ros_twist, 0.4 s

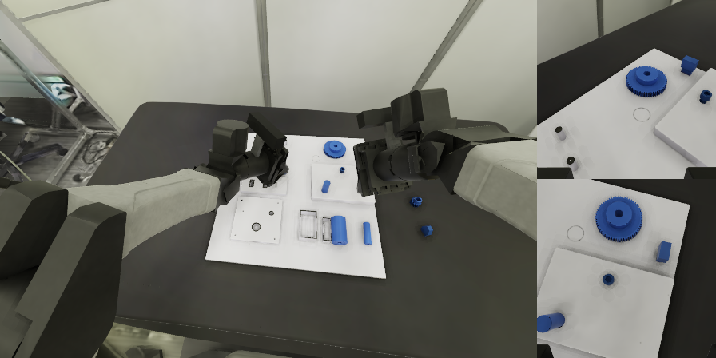R 457 -170 75, 51 11 -86, 24 -97 2, 39. L 534 25 34, 60 -68 -43, -75 -66 0, 23. Camera 191 13 515, 54 8 -84, 8 -100 -4

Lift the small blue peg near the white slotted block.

right_twist: {linear: {x: 0.019, y: 0.033, z: -0.002}, angular: {x: 0.02, y: -0.02, z: 0.00}}
right_gripper: {position: 0.038}
left_twist: {linear: {x: 0.003, y: 0.003, z: -0.001}, angular: {x: 0.00, y: -0.02, z: 0.00}}
left_gripper: {position: 0.008}
